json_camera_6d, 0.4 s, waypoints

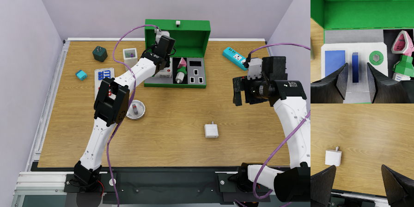R 341 -22 868, -11 -9 99, 98 -16 10, 78. L 26 -208 1097, 3 -39 92, 100 3 -2, 31. Camera 947, 0 -49 -87
{"right": {"position": [0.341, -0.022, 0.868], "rotation": [-0.151, -0.983, -0.104, 0.982, -0.161, 0.095], "gripper": 0.078}, "left": {"position": [0.026, -0.208, 1.097], "rotation": [0.017, -0.920, -0.391, 0.999, 0.029, -0.025], "gripper": 0.031}}

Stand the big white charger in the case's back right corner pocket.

{"right": {"position": [0.341, -0.021, 0.868], "rotation": [-0.151, -0.983, -0.104, 0.982, -0.161, 0.095], "gripper": 0.079}, "left": {"position": [0.022, -0.202, 1.097], "rotation": [0.025, -0.932, -0.361, 0.999, 0.033, -0.017], "gripper": 0.033}}
